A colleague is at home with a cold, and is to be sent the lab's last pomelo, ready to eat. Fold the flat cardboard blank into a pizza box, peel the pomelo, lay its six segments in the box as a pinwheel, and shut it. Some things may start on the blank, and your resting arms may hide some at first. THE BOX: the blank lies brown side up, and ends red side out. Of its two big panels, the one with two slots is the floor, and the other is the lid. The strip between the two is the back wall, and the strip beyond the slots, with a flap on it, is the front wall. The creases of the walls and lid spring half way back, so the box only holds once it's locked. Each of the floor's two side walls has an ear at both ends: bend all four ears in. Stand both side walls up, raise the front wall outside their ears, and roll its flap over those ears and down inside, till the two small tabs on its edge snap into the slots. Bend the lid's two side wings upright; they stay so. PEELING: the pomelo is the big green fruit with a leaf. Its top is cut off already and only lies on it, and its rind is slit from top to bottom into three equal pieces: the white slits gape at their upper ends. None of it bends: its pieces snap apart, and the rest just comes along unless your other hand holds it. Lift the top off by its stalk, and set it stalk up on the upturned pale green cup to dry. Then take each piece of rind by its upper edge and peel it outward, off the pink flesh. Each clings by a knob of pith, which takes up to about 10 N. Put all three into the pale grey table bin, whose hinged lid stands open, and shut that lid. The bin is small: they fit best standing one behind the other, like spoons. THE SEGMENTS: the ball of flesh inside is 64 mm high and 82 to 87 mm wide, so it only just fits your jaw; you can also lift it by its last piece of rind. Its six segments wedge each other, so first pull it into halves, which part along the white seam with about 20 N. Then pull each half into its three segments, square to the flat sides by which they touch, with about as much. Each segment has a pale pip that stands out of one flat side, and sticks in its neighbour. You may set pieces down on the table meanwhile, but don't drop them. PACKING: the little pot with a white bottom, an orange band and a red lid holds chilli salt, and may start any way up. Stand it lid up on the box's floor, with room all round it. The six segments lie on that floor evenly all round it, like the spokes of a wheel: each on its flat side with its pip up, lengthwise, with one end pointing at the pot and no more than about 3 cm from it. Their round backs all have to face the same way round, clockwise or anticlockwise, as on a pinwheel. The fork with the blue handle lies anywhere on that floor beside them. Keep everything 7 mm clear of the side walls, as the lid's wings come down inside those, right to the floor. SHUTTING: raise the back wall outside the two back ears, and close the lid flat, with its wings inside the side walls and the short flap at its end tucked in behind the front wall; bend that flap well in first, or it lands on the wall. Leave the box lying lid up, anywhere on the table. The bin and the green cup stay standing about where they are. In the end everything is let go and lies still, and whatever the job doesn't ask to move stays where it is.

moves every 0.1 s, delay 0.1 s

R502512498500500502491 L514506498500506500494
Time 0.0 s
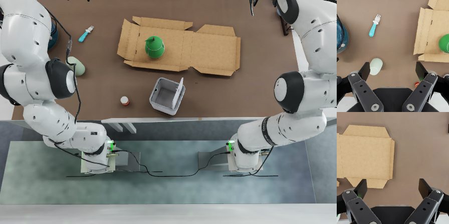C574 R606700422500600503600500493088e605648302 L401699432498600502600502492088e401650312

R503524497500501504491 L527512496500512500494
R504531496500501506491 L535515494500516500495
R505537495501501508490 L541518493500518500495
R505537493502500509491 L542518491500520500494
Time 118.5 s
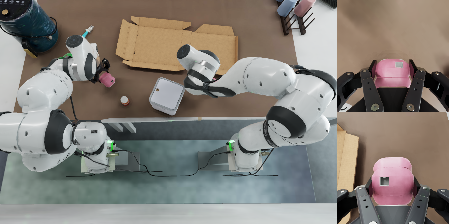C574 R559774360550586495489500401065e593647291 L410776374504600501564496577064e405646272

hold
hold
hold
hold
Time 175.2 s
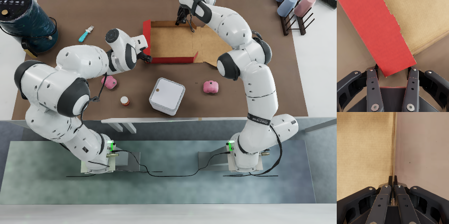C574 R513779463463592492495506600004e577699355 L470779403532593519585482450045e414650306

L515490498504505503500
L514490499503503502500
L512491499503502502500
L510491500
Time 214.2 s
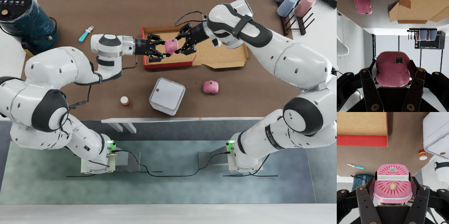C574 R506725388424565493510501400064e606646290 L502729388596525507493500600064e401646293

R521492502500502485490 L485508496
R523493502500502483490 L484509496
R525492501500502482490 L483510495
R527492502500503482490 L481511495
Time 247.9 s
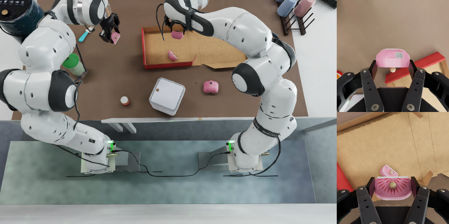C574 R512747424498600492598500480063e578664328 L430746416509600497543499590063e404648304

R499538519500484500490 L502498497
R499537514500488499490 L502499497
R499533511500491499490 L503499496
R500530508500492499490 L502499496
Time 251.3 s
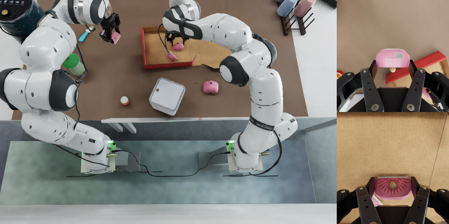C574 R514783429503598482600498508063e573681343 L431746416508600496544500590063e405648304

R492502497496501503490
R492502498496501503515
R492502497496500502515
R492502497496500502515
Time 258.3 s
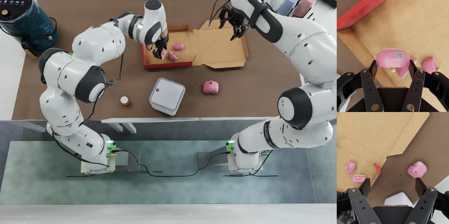C574 R567721401482598488558500419078e605646292 L492771407508600495544501590063e424657320

L499499504
L499499504
L499499504
L499499504
L499499504
L499499504
L500499503
L501499503
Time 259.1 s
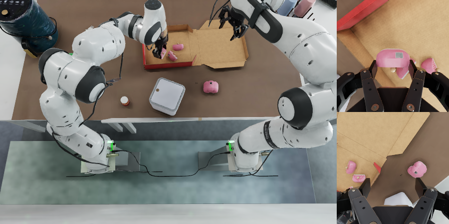C574 R567721401482598488558500419078e605646292 L491771408508600496543500590063e424657320

L501499502
hold
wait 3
R513501509501500499500 L501505500
R525501518502500497500 L501509500
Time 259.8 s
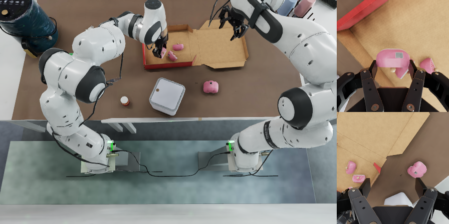C574 R568721401483598488558500419078e605646292 L492770408508600496543500590063e424658320

R535501526503500496500 L501512499
R528500523502499497500 L501510500
R529500527502498497505 L501511500
R532500532502498496505 L501511500
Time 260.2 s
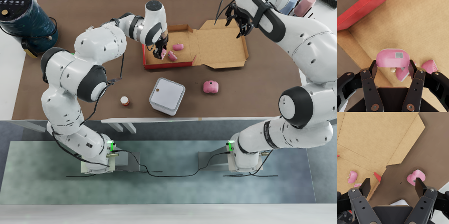C574 R576721405486599491556501417078e606646293 L492773408507600495543501590063e425658321

R538501537502498495505 L501512500
R531502533501497496500 L500510500
R532503534501497496500 L500511499
R534503536502497496500 L500511499
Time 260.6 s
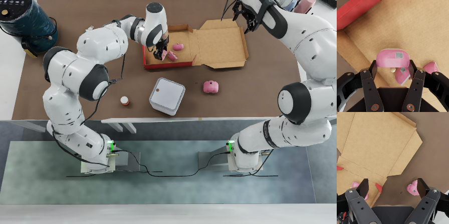C574 R585720411490599495555501416083e606646295 L492776408507600495543501590063e426659323

R539503539502497495500 L500512499
R532503533501497496500 L499510498
R533503533501497496505 L499508498
R535502535501497496505 L498507498
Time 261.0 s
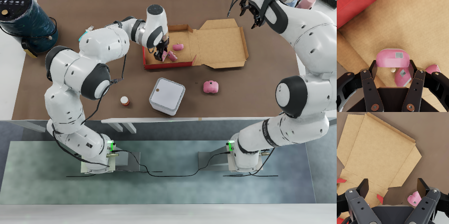C574 R594721418495600498555501416083e605647300 L493780409507600495543501590063e426660324

R539502538502497495505 L498506498
R533502532501497496500 L498505498
R522503524500497497500 L498504497
R511503517499497498500 L498502497
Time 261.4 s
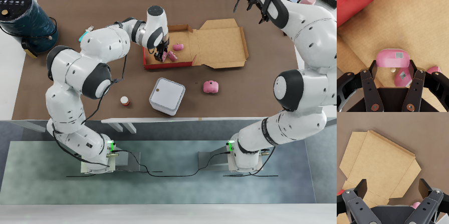C574 R604720425499600501554502416088e605648304 L493781409507600495543501590063e427661325

R506503513499497499500 L498501497
R504502511498497500500 L497501497
R504502511498497500500 L497501497
R504503510498497500500 L497501497
R504503510498497500500 L497501497500500499518
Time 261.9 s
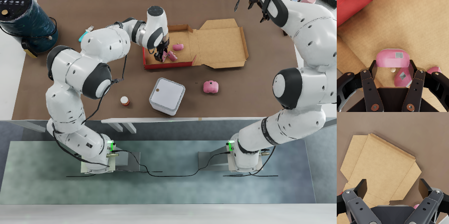C574 R605720426499600501554502416088e605648305 L493781409507600495543501590063e427661325

R504503509498497500500 L497501497500500499518
R504503509498497500500 L498500497500500499518
R504503509498497500500 L498500497500500499511
R504503509498497500500 L498500497
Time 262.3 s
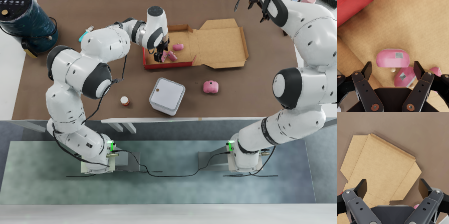C574 R605720427499600501554502416088e605649306 L493782409507600496543501590081e427661325

R504503509498497500500 L498500497
R504503508498497500500 L498500497
R502502505 L498500497
R499501503 L498499497
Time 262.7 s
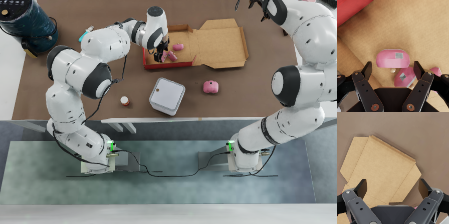C574 R606721429500600501556501417088e605649308 L493782409508600496543501590081e427661325

R497499500 L499498497
R496498498 L499497497
R496497497 L499497498
R497498497 L499496498
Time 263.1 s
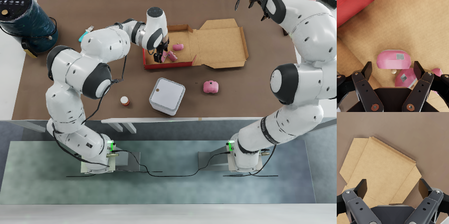C574 R606722430501600500556500417088e604650309 L492782409507600496543501590081e427661324

R497498497 L498481499
R497498497 L497467499
R497498497 L496453499
R496498497 L496459498
R497498497 L496456498
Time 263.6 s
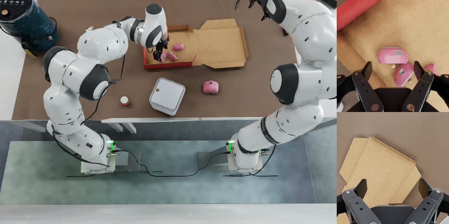C574 R606722429501600500556500417088e604650309 L492774409508600497543499590081e425659321

R497499498 L497456498
R497499498 L498452499
R497499498 L499463500
R497499498 L510467493497497497500
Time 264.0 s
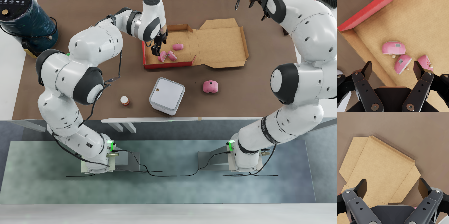C574 R606721429501600500556499417088e604650309 L491763409508600497543499590081e422656318

R498499499 L520471487497493495500
R498499499 L530470481496490493500
R498500499 L537470475495489492500
R498500499 L541470472495488491500
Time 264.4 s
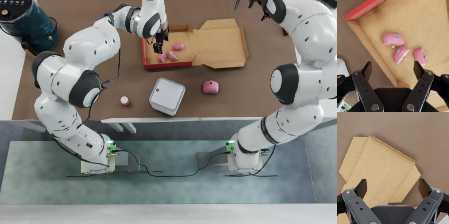C574 R606721429500600500557499418088e604650309 L497754406514599498536497593081e421654314

R498500499 L542471471495487491500
R498500499 L531478478496490493500
R498500499 L531480478496491493505
L533481477497490492505
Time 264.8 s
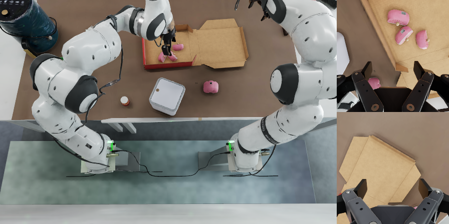C574 R606721429500600500557500418088e604650309 L507747399521598497526498597082e421652311

L538480474497489491500
L530484478497491493500
L529489473497492494500
L530492470497492494500
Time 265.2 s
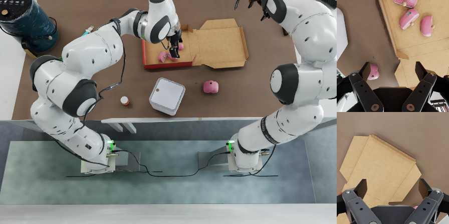C574 R606721429499600500556500417088e604650309 L515744395527596497518498598086e421652308

L534494465497492494500
L526495470498494495500
L524500468498496496500
L523505466498497497500
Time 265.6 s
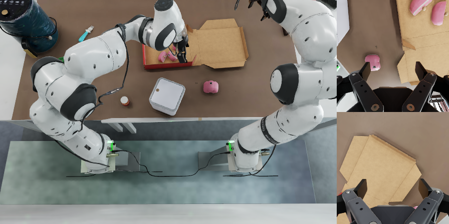C574 R606721429499600500556500417088e604650309 L524743387531595498512498599086e421651306

L526508462498497497500
L521506469498498497500
L521508468498498498500
L521509467
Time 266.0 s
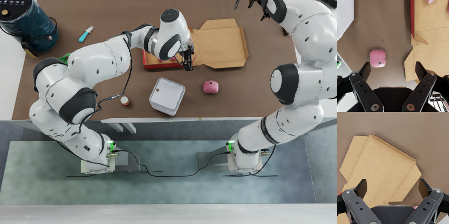C574 R606721429499600500556500417088e604650309 L531746377533594498511498599086e422651304

L524512463
L520509470
L520515473
L522521476
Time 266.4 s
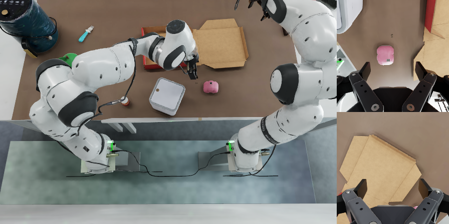C574 R606721429499600500556500417088e604650309 L537750368534594497510499599086e424651303

L521523480
L522529484
L520530490
L518529495
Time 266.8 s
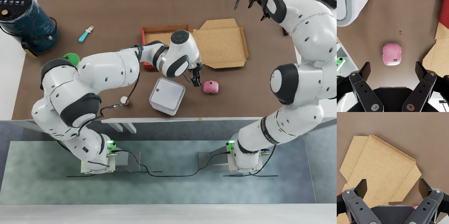C574 R606721429499600500556500417088e604650309 L542757362535594497510500600086e427652304

L514521498
L513518499
L512514500
L512512500
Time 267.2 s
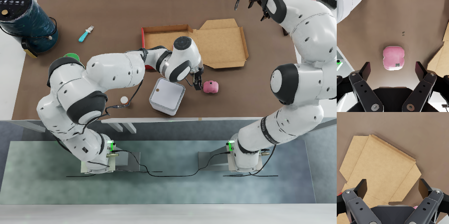C574 R606721429499600500556500417088e604650309 L544763361534594497509500600086e430654306

L512511500
L512511501
L512511501
L513511501
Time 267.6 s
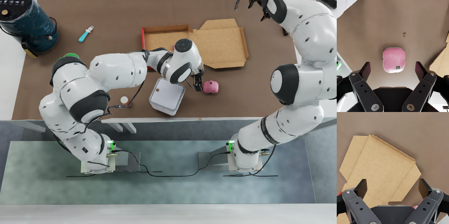C574 R606721429499600500556500417088e604649309 L545766361534594497509500600086e431655307

L513510501
L512507501
L511504501
L511502502
